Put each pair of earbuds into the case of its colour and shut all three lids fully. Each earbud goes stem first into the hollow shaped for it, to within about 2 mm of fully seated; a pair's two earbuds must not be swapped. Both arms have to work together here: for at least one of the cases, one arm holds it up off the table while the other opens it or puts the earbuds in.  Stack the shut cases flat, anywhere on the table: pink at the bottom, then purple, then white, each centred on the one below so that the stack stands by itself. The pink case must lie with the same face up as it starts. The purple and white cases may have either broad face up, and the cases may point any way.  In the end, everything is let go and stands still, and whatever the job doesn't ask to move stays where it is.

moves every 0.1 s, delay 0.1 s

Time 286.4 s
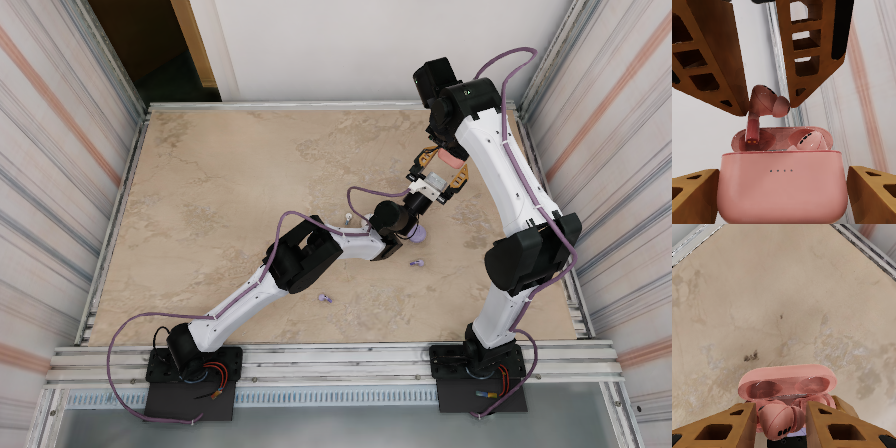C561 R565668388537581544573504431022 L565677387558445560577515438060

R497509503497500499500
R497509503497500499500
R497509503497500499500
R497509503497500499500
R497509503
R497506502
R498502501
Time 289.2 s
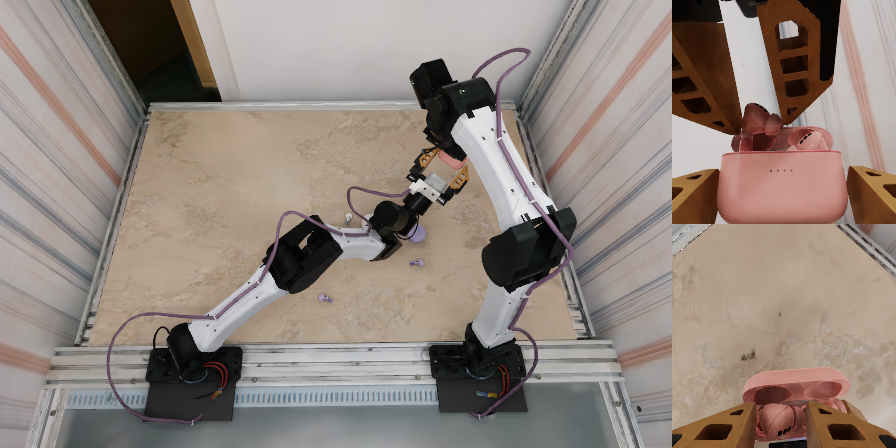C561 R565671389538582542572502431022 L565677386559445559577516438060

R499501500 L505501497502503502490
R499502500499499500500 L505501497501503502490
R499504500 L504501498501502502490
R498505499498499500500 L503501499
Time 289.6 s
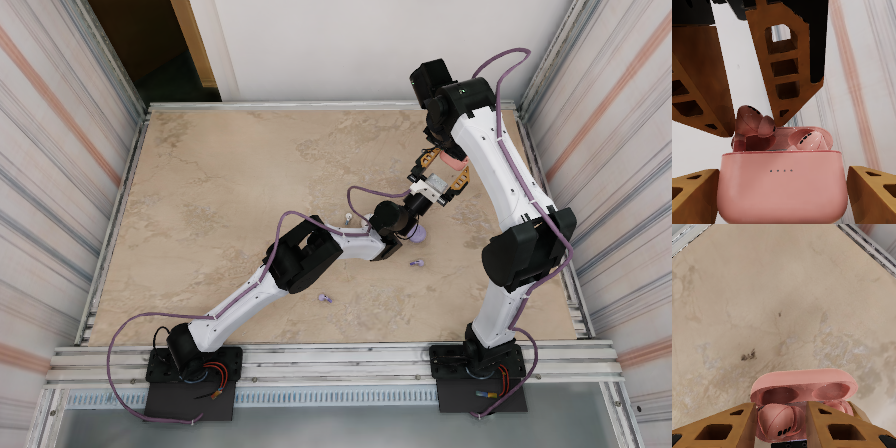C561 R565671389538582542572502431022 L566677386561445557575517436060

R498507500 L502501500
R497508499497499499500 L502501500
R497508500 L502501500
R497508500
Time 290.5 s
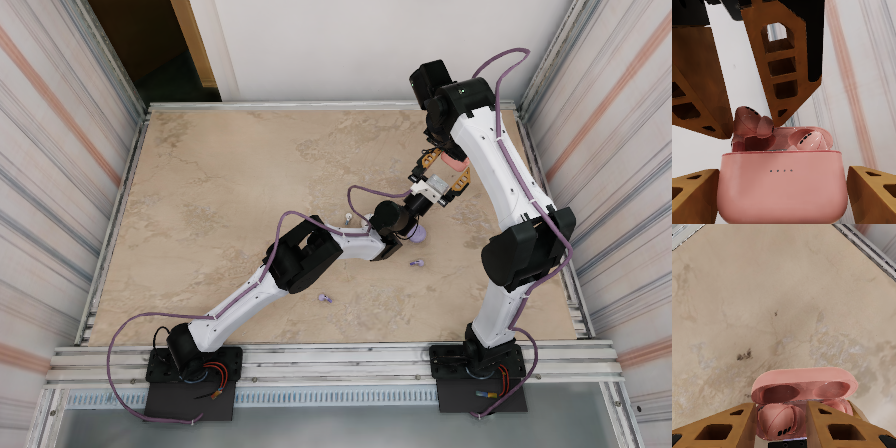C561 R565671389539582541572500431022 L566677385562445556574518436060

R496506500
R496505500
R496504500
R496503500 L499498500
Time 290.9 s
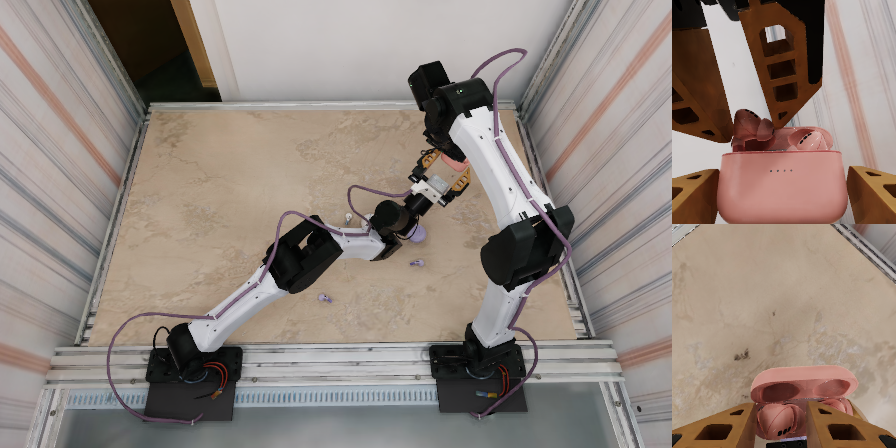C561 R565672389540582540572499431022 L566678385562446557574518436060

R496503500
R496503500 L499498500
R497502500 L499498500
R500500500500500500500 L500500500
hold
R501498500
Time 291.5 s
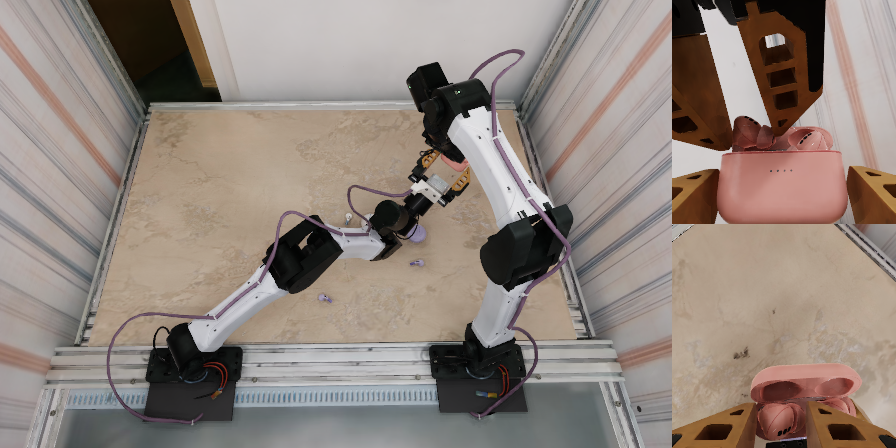C561 R565673389540583540573498431022 L566678386562446557575518436060

R503495501
R503495501
R503495501502501500514
R503495501502501500507
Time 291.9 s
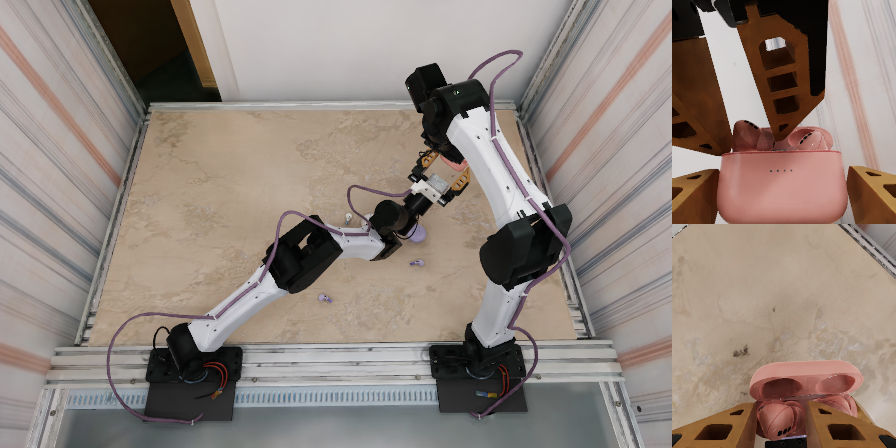C561 R564673389540583539573498432024 L566678386562446557575518436060

R504495501
R506495501
R506495501 L500502499
R506495501 L500503499
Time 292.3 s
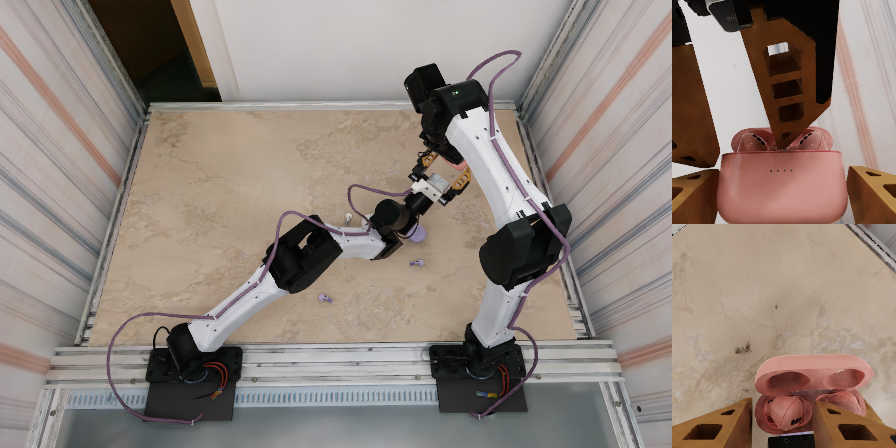C561 R563673388539583539573498432030 L566677386562445556575518436060

R505495501 L500503499
R504495501 L500503499
R504495501 L500503499
R504493501503501499500 L500503499
R505490502503501500500 L500503499
R506486502505502500500 L500503500
R508481502506502501500 L499502500
R507481502506502501500 L499502501
R506481502506502501500 L497501502499499500490
R506478500507502502500 L498499501501504503490
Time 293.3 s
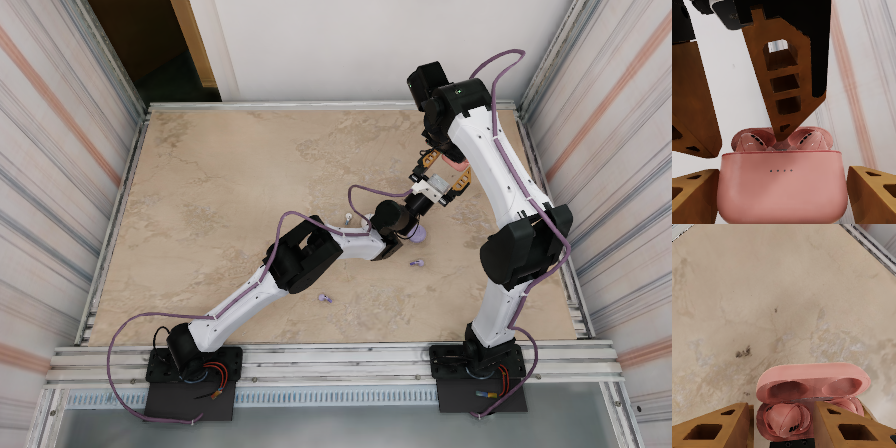C561 R565673389539583540573499431030 L567677385562445556574518436060

R507473500509502503500 L499497500502510505490
R501469492511506519500 L495495494504525513490
R492465484512509534500 L491491488505539520490
R481466477510511550500 L467484482502551525490
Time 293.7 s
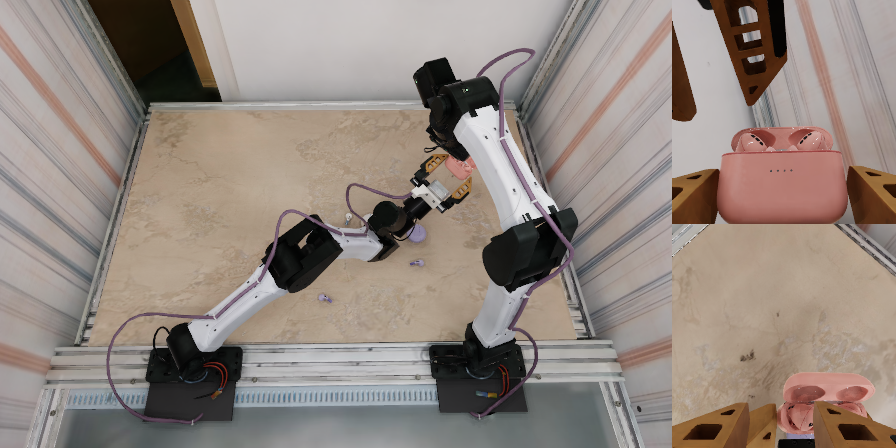C561 R566669388535584542570507428030 L568683382574451546563526427060

R470471473507511558500 L447471473499558526490
R464482475500510560500 L434467465496553524490
R461492478495509560500 L432474461493547522490
R460497484489508558500 L447484471492530516490
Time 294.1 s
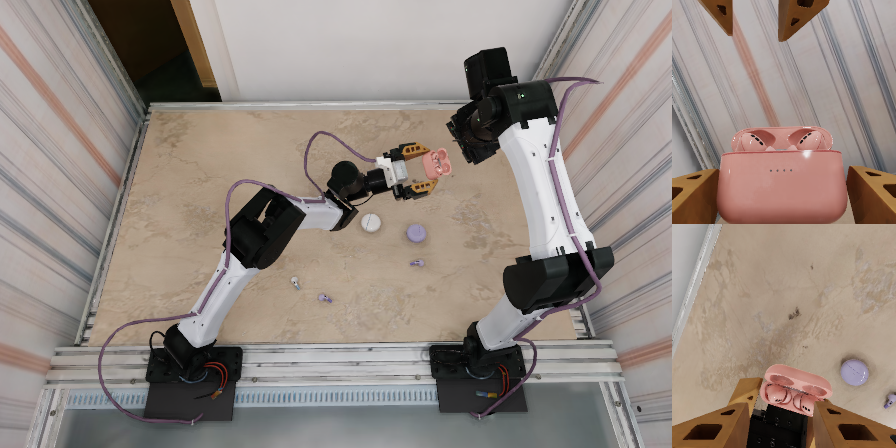C561 R563661381499589546545542421030 L552679382596471506517537409060

R460497486487508558500 L462490485492515511490
R462496492484508556500 L479491497493503505490
R465499495481508555500 L487487506495496501490
R469508503480505545500 L491483507496495500490
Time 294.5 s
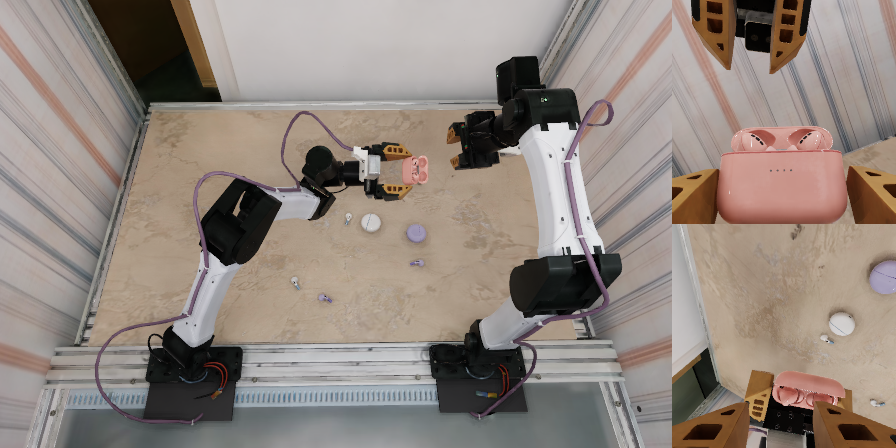C561 R558663378462585537509543410030 L542678377597480489497535406060

R471522510478503537500 L491482507496495500490
R478530512482499520500 L491482507496495500490
R485531510488496508500 L491482507496495500490
R490516504495496503500 L491481507496495500490
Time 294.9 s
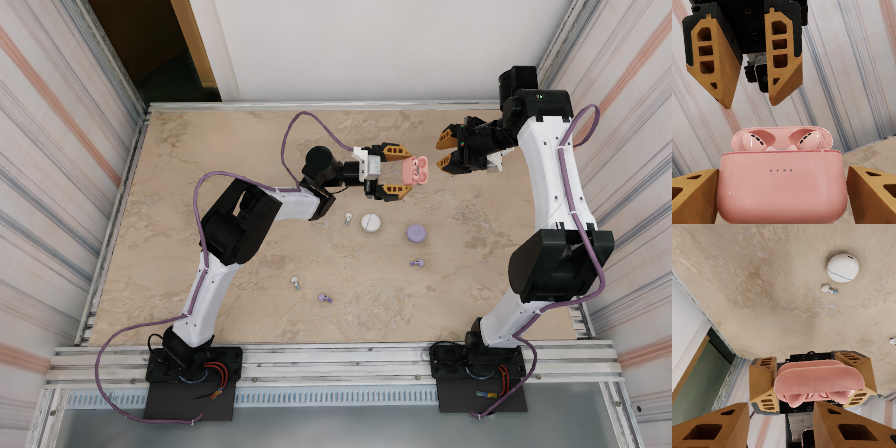C561 R553670380443578526494527404030 L542678377598480489497535406060

R492507501498496503500 L491481507497495499490
R492504499498497503500 L492481507498495499490
R492504499498497503500 L494487506498496499490
R492504499498497503500 L497495504498497500490
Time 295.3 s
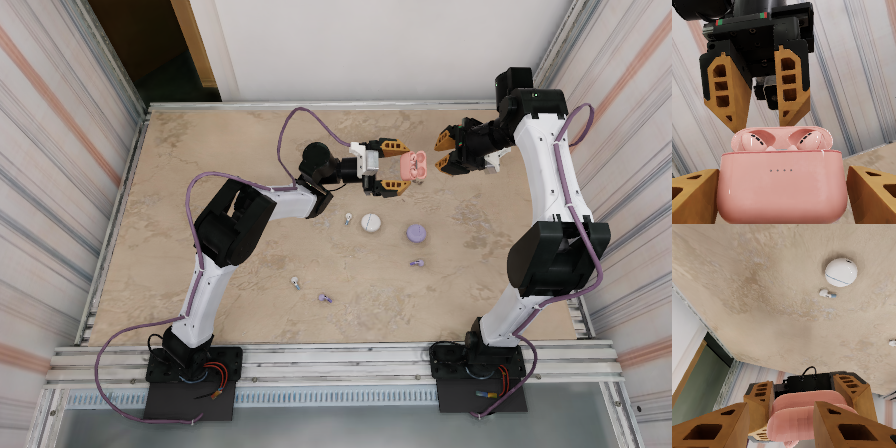C561 R553673381442578523493524403030 L540675377598480492499534406060

R492504499498497503500 L500502502
R493503499498497503500 L501504500
R494502498499497503500 L501502499
R495500498500498503500
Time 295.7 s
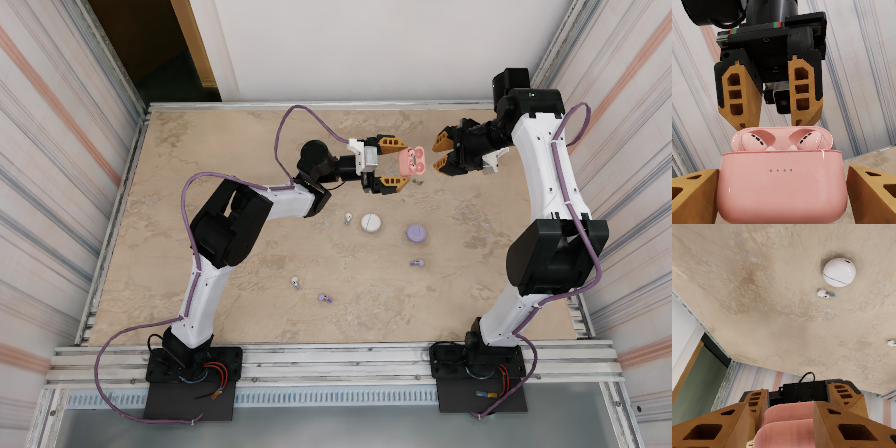C561 R552674382442579522494523403030 L540673379598480495502532405060

R496498497500498502500
R497498498
R498498499
hold
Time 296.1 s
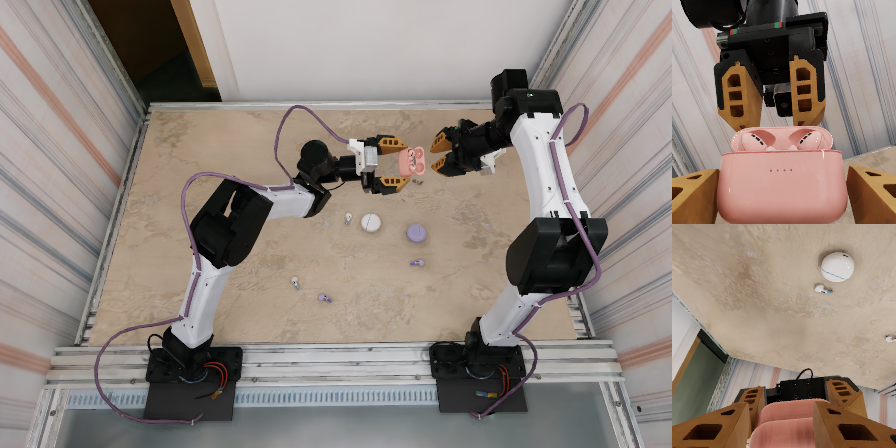C561 R551674381440577520495522403030 L540673379598480495502532405060

hold
hold
hold
R496499496504493499476
R490499493509486497476
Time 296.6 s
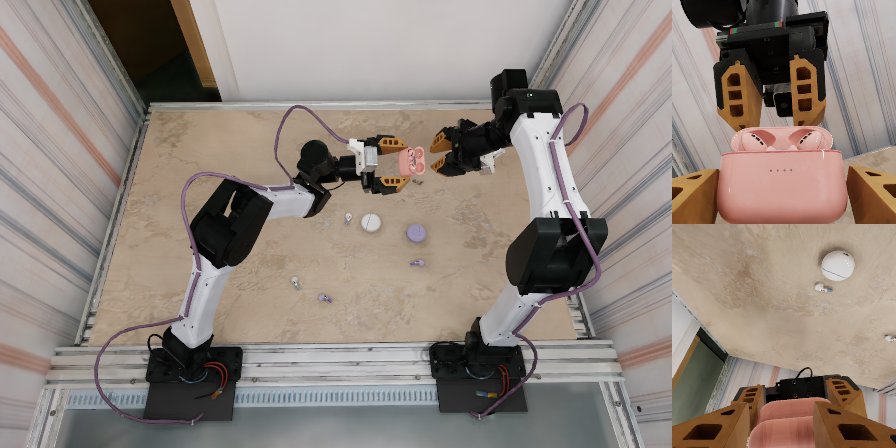C561 R551674381440577520496523403024 L540673379598480495502532405060

R487497492507488498489
R486495493504494500500
R491492494502498500500
R493489493503499501500
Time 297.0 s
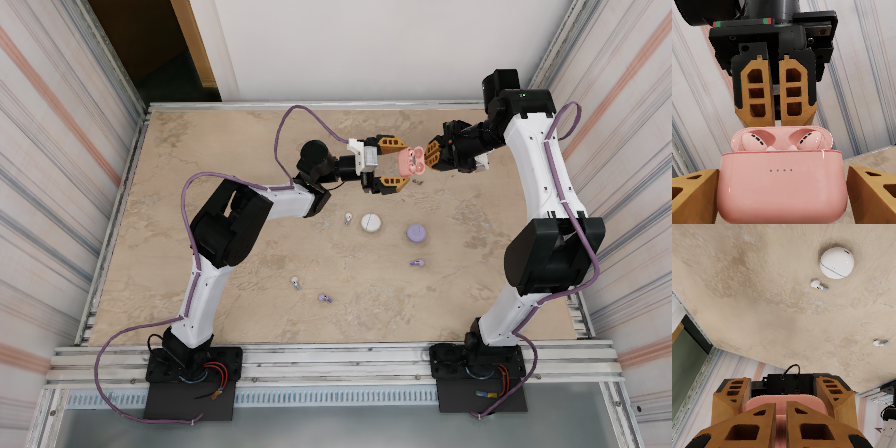C561 R548674380439577518506527404003 L539673379598480496502532405060

R492487492503499501500
R492484492504499501500
R492483491505499501500
R493482492505499501500
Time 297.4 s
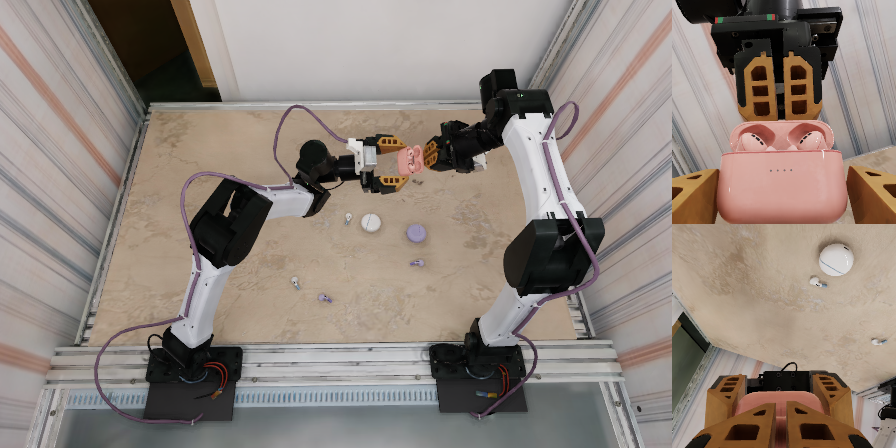C561 R546674379439577517508528404003 L539673379598480496503532405060

R498482493505500501500
R503482494505502501500
R501481494506501501500
R499479493506501501500
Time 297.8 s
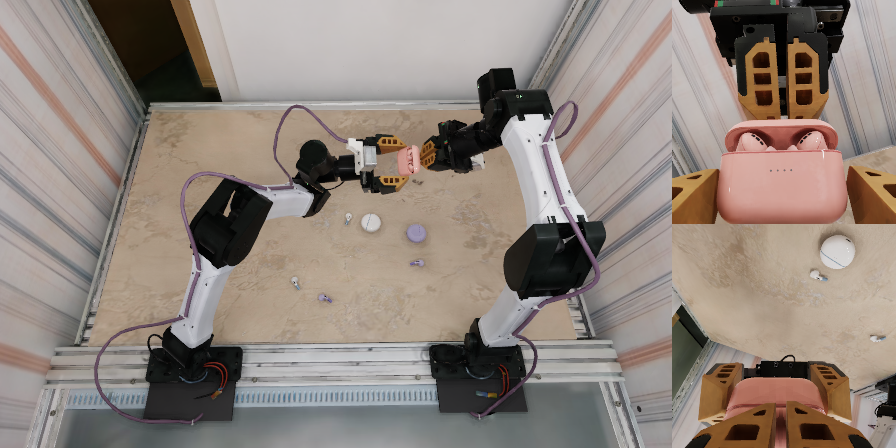C561 R545672378438577518509530405003 L539673379598480496503532405060

R497482495505500500500
R495487496504499500500
R494491498502499500500
R494494500
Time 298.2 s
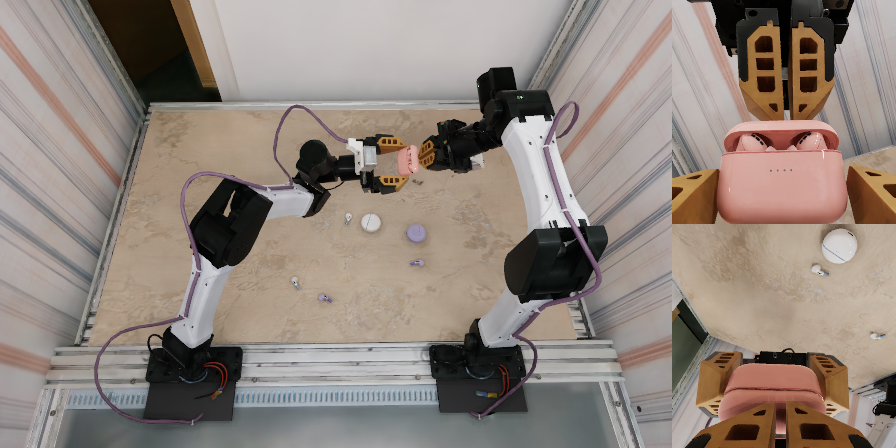C561 R544670377438576519510531406003 L539673379598480496503532405060

R494497501501499500500
R492499502500499500500
R492499502
R493499502
R494499502
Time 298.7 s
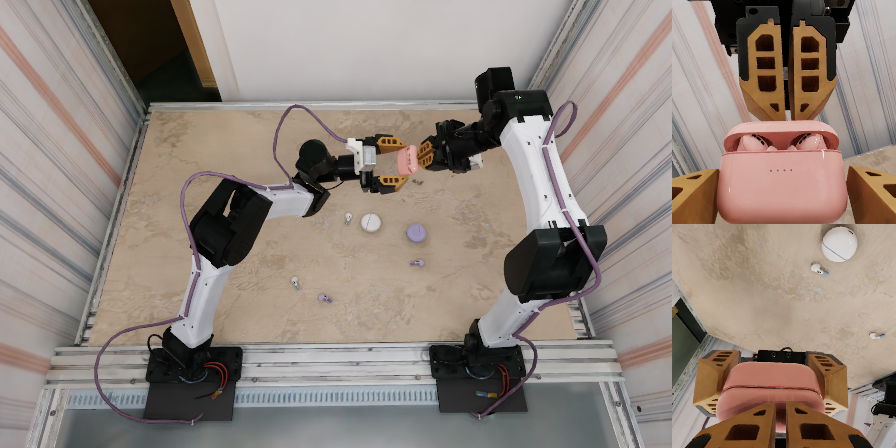C561 R543670377438576518511532406003 L539673379598480496502532405060

R494499502
R494499502
R496499503
R500498504
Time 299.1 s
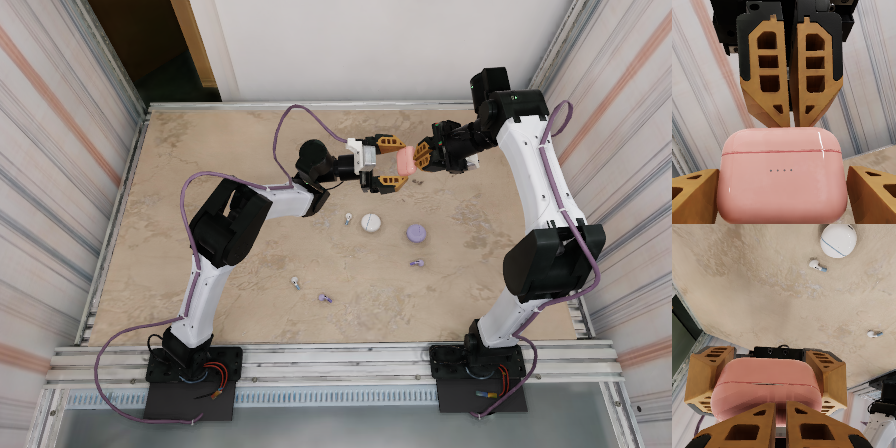C561 R541670377437576517513531406003 L539673379598480496502532405060

R500498504
R500499503
hold
hold
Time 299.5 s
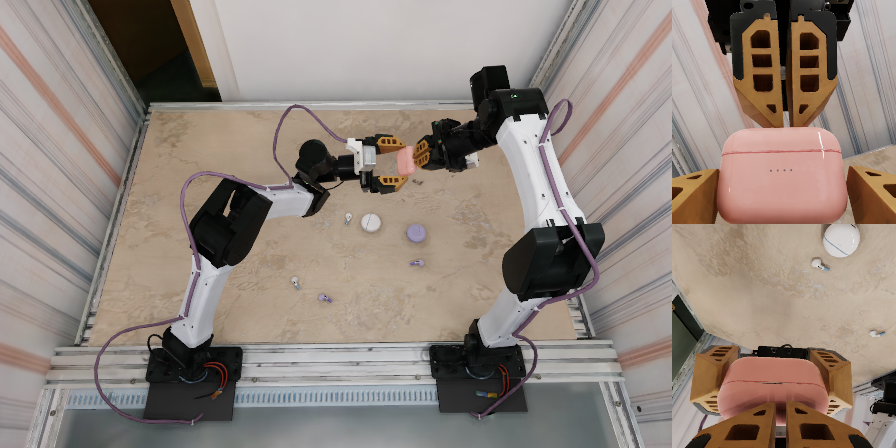C561 R541670377437576517512531406003 L539673379598480496502532405060

hold
R504495500502501500500
R508490499503502500500
R510488498504503500500
R512485497505503500500 L500499499
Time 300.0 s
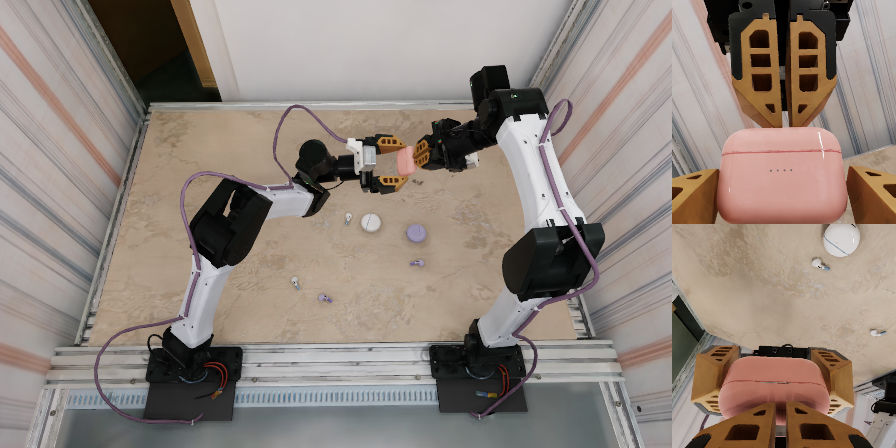C561 R541670377437576518512531406003 L539673379598480496502532405060

R516480494507504500500 L496503508498497501490
R521473492510506500500 L492506515495494502490
R520471491510506500500 L480520535488484508490
R517473490510505500500 L468533553482476513490
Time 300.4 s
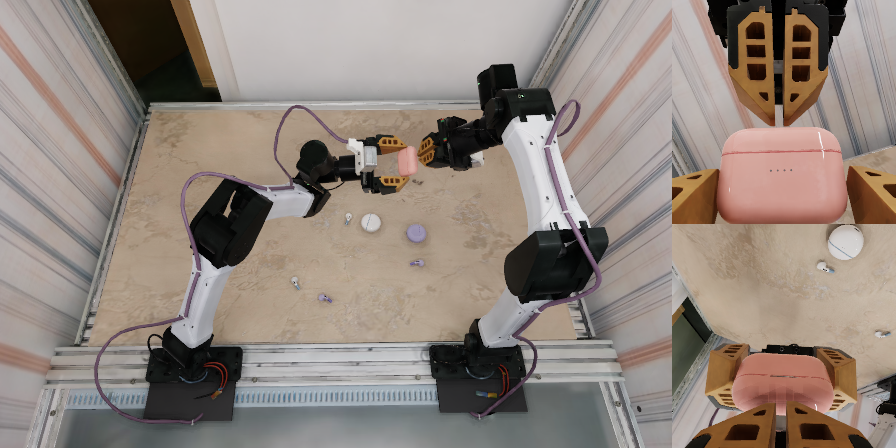C561 R544667377438575522509534406003 L539674379598481497503531405060

R511482492506503500500 L450547564477468518490
R509489495504502500500 L435550570476463521490
R508491496503502500500 L425552561477463522490
R507491495503502500500 L422552550479466522490
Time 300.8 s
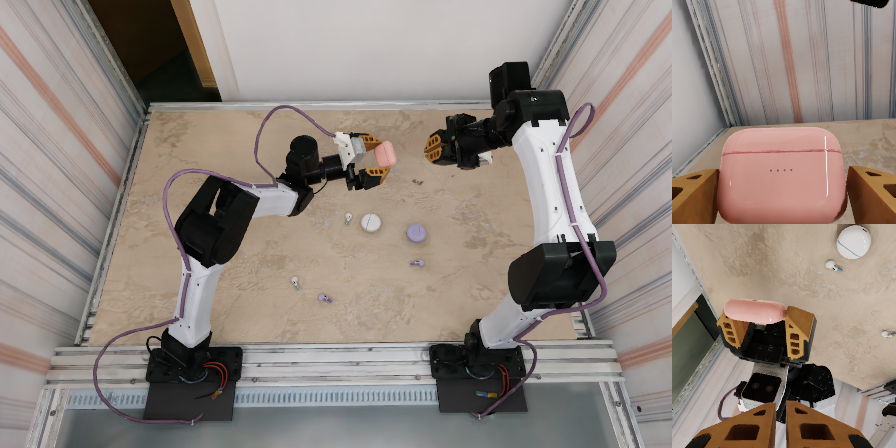C561 R546664376438574526507538408003 L527687395596499527527513405060

R507491495503502500500 L420555535479469523490
R507491495503502500500 L417556525480471523490
R506492495503501500500 L415557513479473524490
R503494495 L414555505480475524490
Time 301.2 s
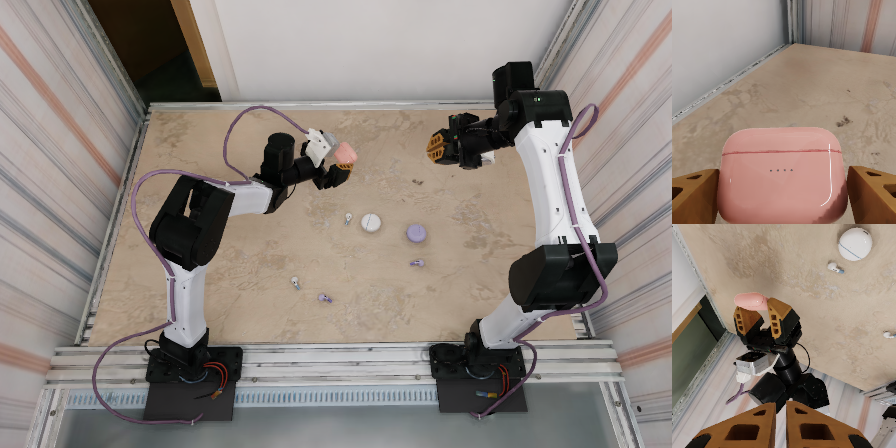C561 R547663376438574528505540408003 L504703406580527553555503416060

R501498497 L415556495479478524490
R500502498 L416558487478479524490
R500503499 L432556484479484519490
R500503499 L447553484481489515490
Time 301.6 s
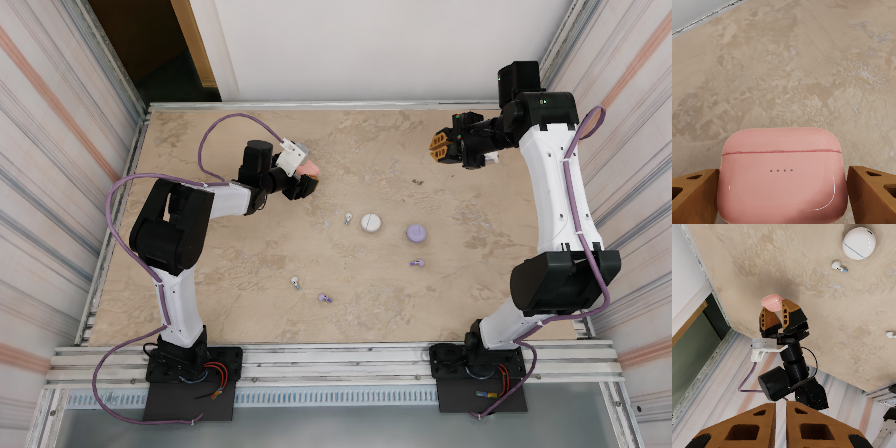C561 R547661376439573530505542409003 L480720405557555561572503431060

R500503499 L471538490487495507490
R500503499 L487528496492499502490
R500503499 L493524498495500500490
R500503499 L494522500496501499490
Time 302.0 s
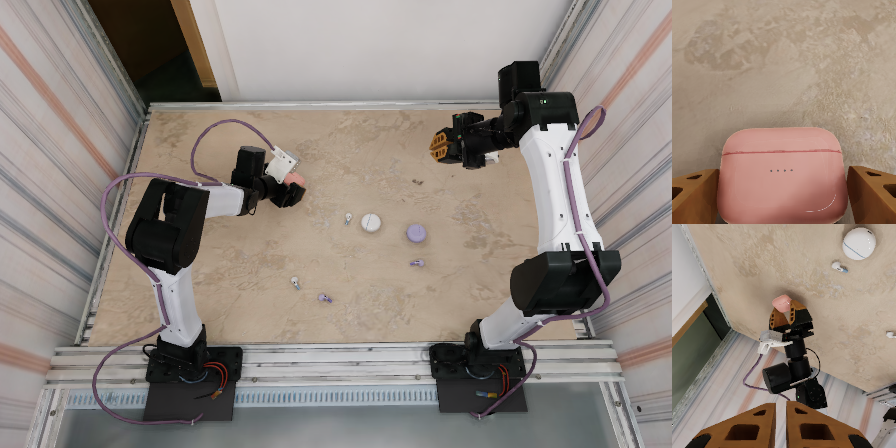C561 R548661376439573530505542409003 L472727403548565559576502435060

R500503499 L494518500497500499490
R499503499 L495515500
R499502499 L495513500
L494513500
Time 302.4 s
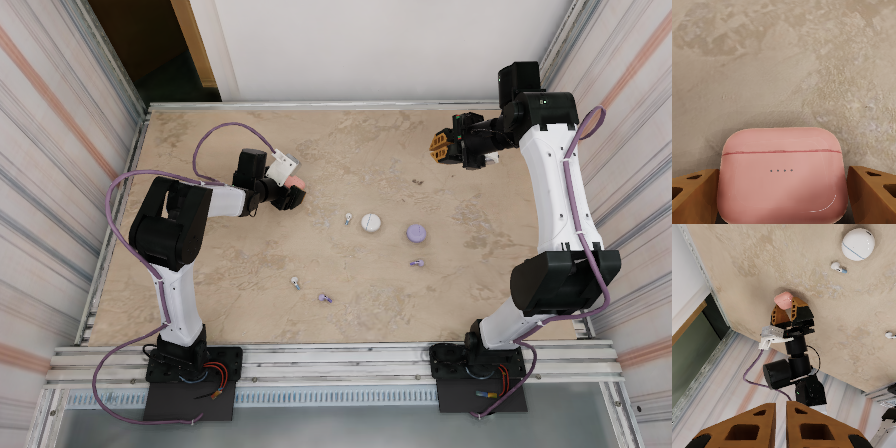C561 R548661376439573530505541409003 L472729403548566558576502435060

L494514499497500499490
L494514498497501499490
L494514498497500499490
L494514498497500499490
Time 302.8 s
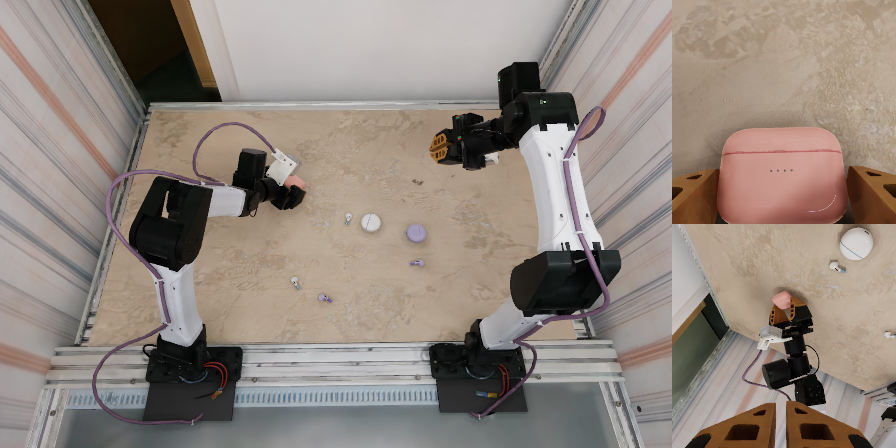C561 R548661375439573529505541409003 L472730403548566558576502436060

L495512498497501499490
L498507498
L500503498
L501502498
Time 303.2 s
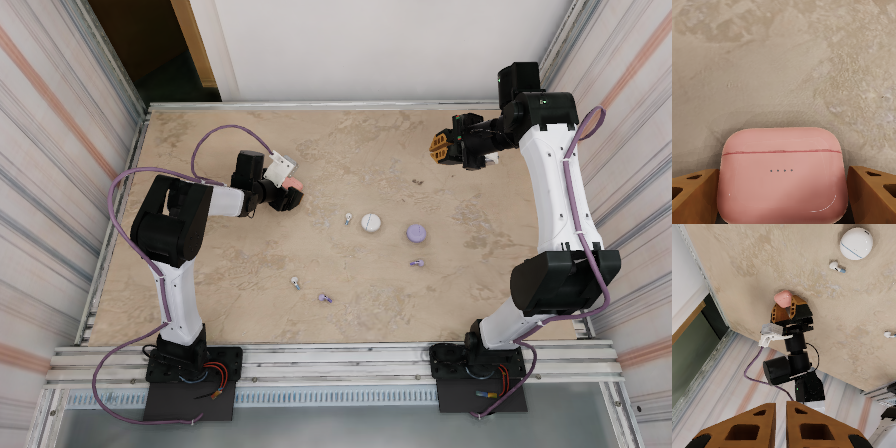C561 R548661375439573529505541409003 L470732404548567557577500436060

L501502497
L501502498
L501502498
L500502498
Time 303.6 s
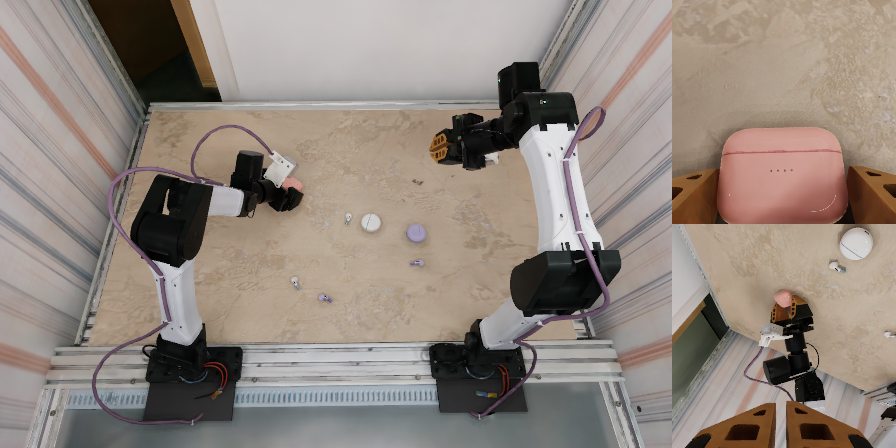C561 R548661375439573529505541409003 L470732404549566557576500435060

L500502498
L500502498
L500502498
L500502498
L500502498
L500502499
L500502499
L500502499
L500502499
L500502499
L500502499
L500502499499500500526
L499502499499499500526
L499501499499499500523
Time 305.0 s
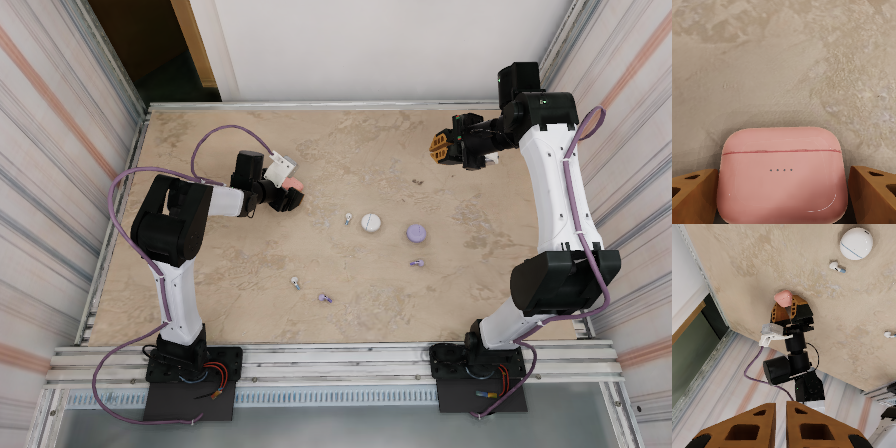C561 R548661375439573529505541409003 L470732403549566557576500435073

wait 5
L497498497
L496496496
L494492493501498500500
L491488490
L488484487502497500500
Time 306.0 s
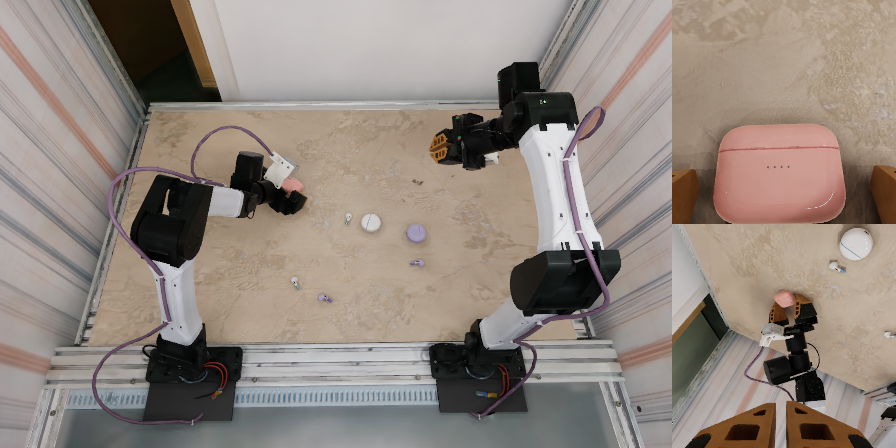C561 R548661375439573529505541409003 L470733402549566557576500435084

L486479489503497499500
L496466486505501499500
L508454484507505498500
L538450488509515497500
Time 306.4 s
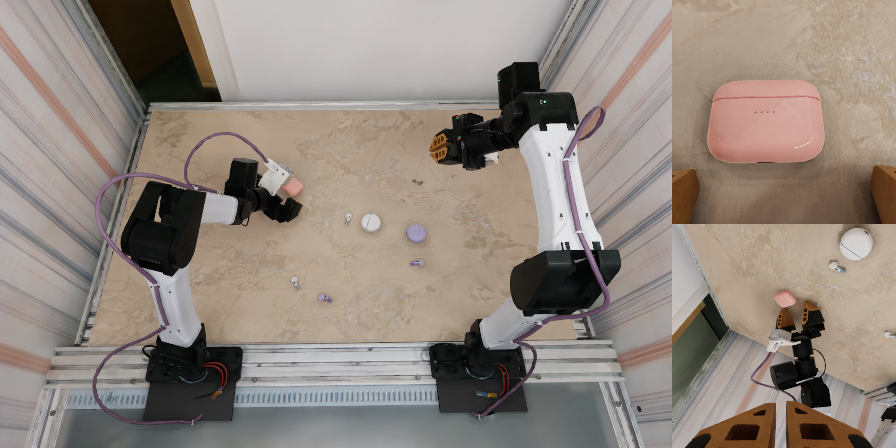C561 R548661375439573529505541409003 L467732396548568555576498435085

L563450493510523497500
L585460491509530497500
L592463492509531496500
L589475487507530496500
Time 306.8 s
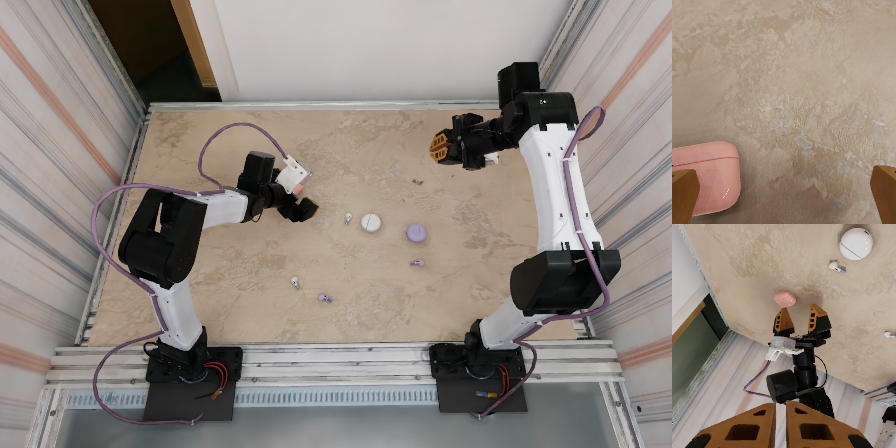C561 R548661375439573529505541409003 L484722392559566547563500422085

L585485480504529498500
L583489473503529498500
L582488469503529497500
L579491464503529497500
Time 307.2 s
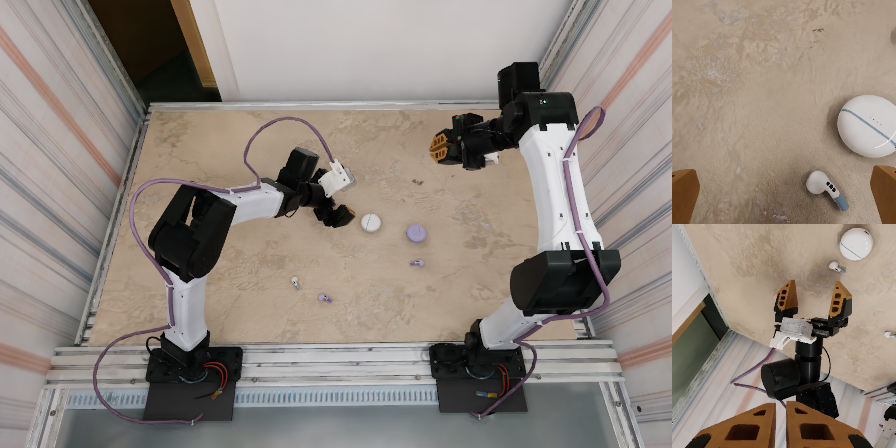C561 R548661375439573529505541409003 L510722385569566529539500408085

L577495459502529497500
L568499459501526497500
L561501461501523497500
L545496473502517496500
